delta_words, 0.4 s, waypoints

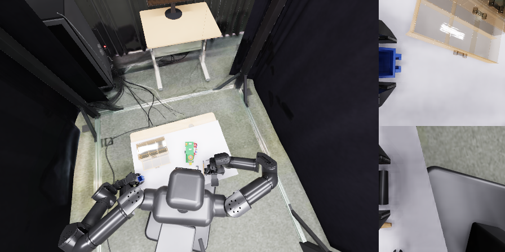R 192 1256 109, 0 98 -18, -100 0 -3, 59. L -353 1241 70, 53 80 29, 47 0 -88, 54. Camera 1294, 2 92 38, 100 -2 0

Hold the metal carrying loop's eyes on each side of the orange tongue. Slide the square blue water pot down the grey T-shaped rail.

R down 5 tipaway 0 open 1 L down 4 tipaway 0 close 1
